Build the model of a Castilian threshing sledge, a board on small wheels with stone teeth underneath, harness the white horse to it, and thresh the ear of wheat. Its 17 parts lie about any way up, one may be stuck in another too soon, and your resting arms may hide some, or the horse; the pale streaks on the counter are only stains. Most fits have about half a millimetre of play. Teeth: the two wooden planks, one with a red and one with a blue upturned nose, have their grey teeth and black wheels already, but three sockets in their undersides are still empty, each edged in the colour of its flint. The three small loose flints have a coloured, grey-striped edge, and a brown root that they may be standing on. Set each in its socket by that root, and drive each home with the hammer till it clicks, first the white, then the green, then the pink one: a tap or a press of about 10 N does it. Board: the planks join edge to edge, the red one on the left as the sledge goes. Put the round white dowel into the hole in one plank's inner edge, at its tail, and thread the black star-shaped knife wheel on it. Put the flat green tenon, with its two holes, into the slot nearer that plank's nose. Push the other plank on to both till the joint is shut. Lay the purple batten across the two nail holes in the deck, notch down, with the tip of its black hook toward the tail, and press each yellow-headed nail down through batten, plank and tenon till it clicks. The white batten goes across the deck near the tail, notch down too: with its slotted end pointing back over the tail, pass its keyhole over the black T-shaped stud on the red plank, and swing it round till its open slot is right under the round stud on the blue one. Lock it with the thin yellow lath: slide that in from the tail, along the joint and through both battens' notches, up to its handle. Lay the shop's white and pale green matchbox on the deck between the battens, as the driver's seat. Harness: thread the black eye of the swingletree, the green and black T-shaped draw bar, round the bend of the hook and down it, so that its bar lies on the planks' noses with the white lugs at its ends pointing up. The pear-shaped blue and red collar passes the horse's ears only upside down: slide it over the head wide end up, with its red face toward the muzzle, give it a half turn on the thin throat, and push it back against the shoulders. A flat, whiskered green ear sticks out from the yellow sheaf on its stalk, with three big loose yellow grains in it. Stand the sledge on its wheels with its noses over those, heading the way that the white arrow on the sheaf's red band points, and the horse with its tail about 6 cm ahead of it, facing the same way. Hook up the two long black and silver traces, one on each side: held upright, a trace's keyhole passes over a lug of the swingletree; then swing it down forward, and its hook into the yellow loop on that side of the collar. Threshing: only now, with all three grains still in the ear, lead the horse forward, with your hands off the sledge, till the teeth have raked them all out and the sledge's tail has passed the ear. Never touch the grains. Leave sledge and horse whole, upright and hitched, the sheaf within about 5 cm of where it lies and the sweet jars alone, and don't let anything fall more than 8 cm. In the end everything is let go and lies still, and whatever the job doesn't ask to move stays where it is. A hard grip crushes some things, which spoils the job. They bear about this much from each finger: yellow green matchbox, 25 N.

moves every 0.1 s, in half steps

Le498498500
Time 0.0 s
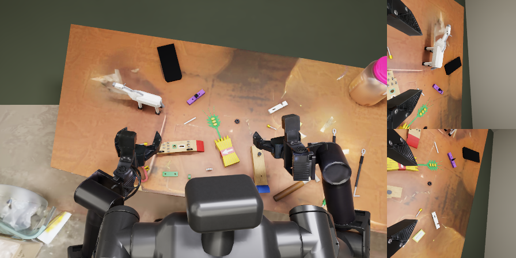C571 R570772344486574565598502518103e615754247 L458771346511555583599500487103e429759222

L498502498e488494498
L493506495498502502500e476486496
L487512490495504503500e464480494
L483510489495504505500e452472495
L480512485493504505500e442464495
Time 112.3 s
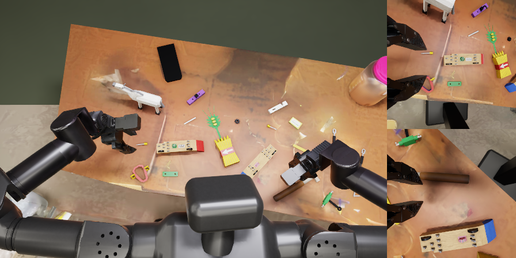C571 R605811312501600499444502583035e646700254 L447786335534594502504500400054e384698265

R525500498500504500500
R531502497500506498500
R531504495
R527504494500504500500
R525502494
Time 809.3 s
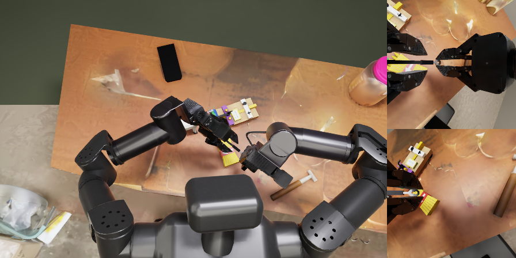C571 R552792325496595531439522424015e625712298 L540787332559577476440522423032e430740301

L509512497
L509512497
L509512497
L509512497
L507512497
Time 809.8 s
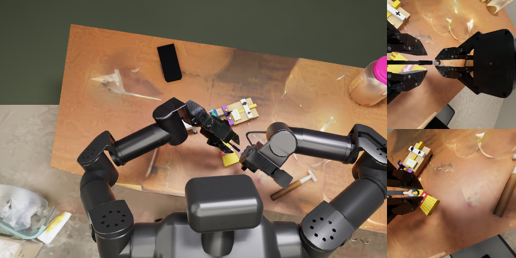C571 R552792325496595531439522424015e625712298 L542789332559577476440522423032e431741301

L504508499500500500468
L504504499500500500467
L504502499500500500476
L502502498500500500491
L502502498500500500491
L502502498500500500491
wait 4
R500500500500500500518
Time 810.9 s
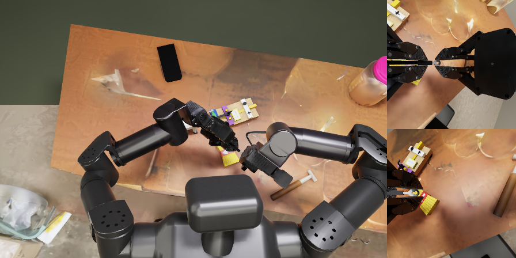C571 R552793325497595530439522424015e625712298 L542790332559577476440522423010e432741301

R500500500500500500518
R500500500500500500515
R500502500500500500506
hold
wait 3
R504482490
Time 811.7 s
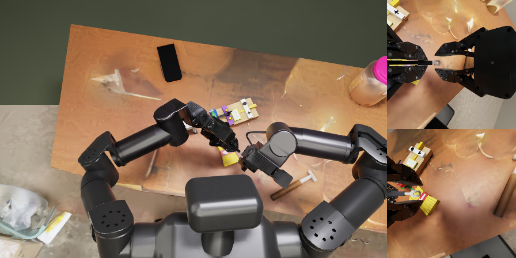C571 R552792325496595530439522424031e625712297 L543790331559577476440522423010e432742301

R507464483
R516446478
R520436473
R514460486
R506486501
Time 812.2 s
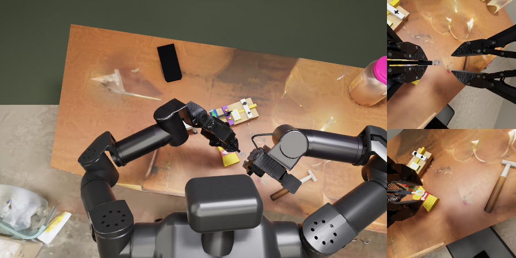C571 R555782319496595530440522423031e629706295 L543790331559577476440522423010e432742301

hold
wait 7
R512498502496508501495
R521494505491516505495
R528492513491520505500
R522494512493516503500
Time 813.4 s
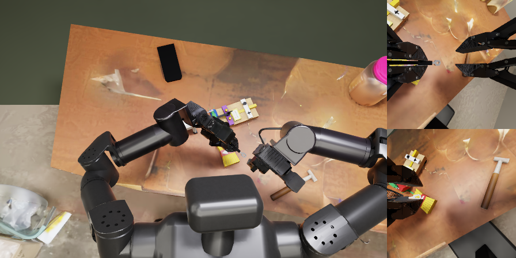C571 R559780320497597525432516429027e632704292 L543790331559577476440522423010e432742301

R520496513493516503500
R522496516491518503500
R523494520491520503500
R518496517493516503500
R515496521493516503500
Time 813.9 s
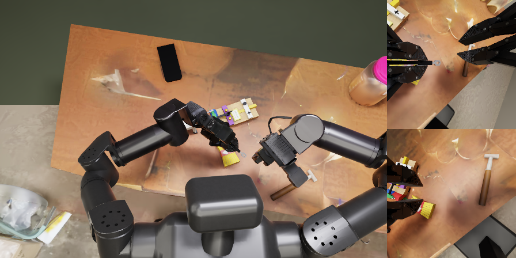C571 R564779323497598519421510439027e634703289 L543790332559577476440522423010e432742301

R515498523491518505500
R516498527489520504500
R513498520491514503500
R510500524493514503500
R506502523491518505500
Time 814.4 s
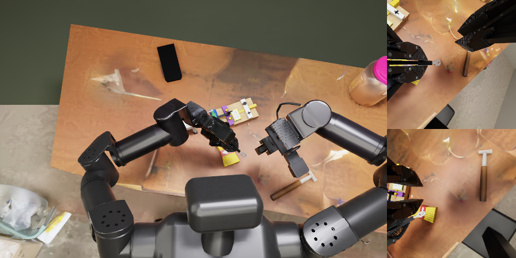C571 R567779328496599512414503450027e634702289 L543790332559577476440522423010e432742301

R508502528490520502500
R505502521493514503500
R503502523493514503500
R502502527491518503500
R503504531489518504500
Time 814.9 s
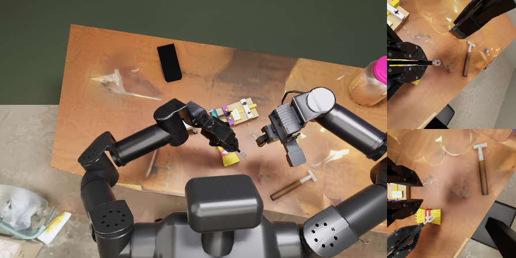C571 R568779335494600504406496466027e632702292 L543790332559577476440522423010e432742301

R503504523491514503500
R501504522493514503500
R498504526491516505500
R499504530489520504500
R499504522493514503500
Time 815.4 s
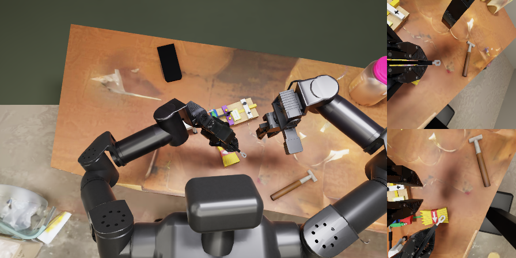C571 R569780341490600497402490481027e629702296 L543790332559577476440522423010e432742301

R497506522494514501500
R494506525490518502500
R495508530489518504500
R499506522493514503500
R495506519493514503500
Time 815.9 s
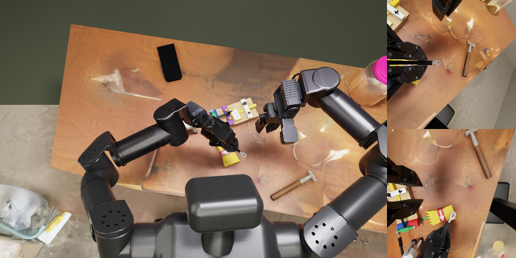C571 R568781346487599492401487494027e626703299 L543790332559577476440522423010e432742301

R492508523489516504500
R494510527489518504500
R495508519492514501500
R493508519492514501500
R490510523491518505500
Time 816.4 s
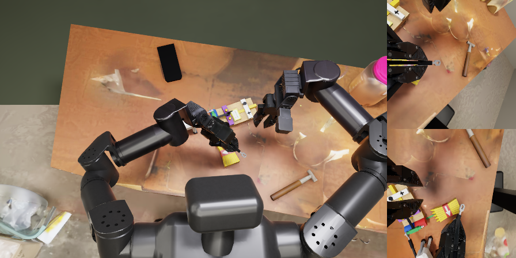C571 R566782353482597486402483512027e621705303 L543790332559577476440522423010e432742301

R490512525489520504500
R493512517491514503500
R489512517491514503500
R489512521489518504500
R486514522490518502500
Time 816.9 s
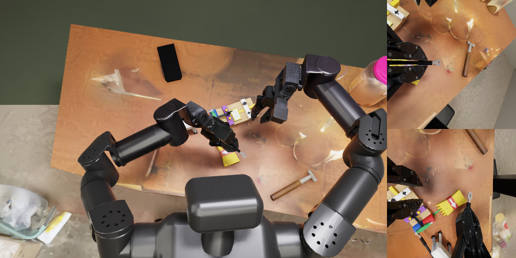C571 R564784359476595481406481528027e616707307 L543790332559577476440522423010e432742301

R491512517492514501500
R488512514491514503500
R485514518491518505500
R485516520489518504500
R488512514491512503500
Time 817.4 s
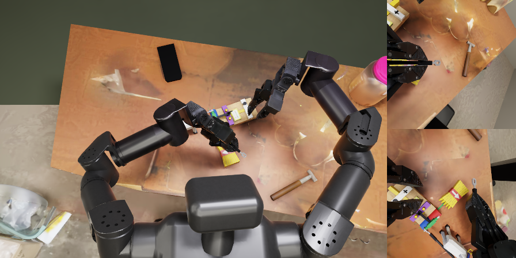C571 R561786363470593478412481543027e611709310 L543790332559577476440522423010e432742301

R486514514491514503500
R483514518490518502500
R481516517490518502500
R484512514493514503500
R484514512491514505500
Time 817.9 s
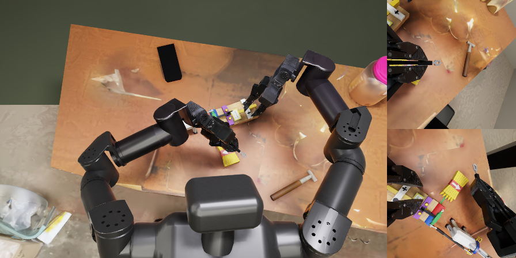C571 R557788368464590476420483557027e606712313 L543790332559577476440522423010e432742301

R480516513489518504500
R475520514489518504500
R482514509493514503500
R482514509491514503500
R478514509489516504500
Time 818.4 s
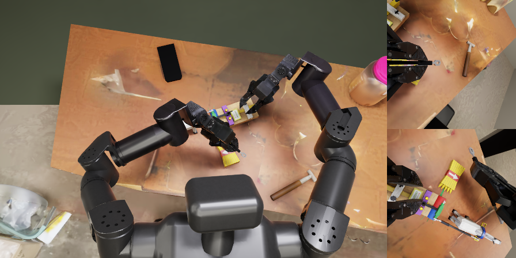C571 R553791371457587475430485570027e600716314 L543790332559577476440522423010e432742301

R474518510489520504500
R481516507493514503500
R479514505493512503500
R475516504489516504500
R475516504489516504500
